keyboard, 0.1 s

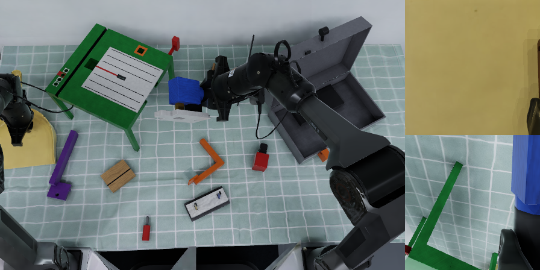R 29 687 377, -49 84 22, 3 27 -96, 38. L -447 809 338, -23 97 0, -11 -3 99, 2. Camera 847, 3 93 37, 100 -3 0

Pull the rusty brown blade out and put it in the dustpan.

R> x38 L> x2
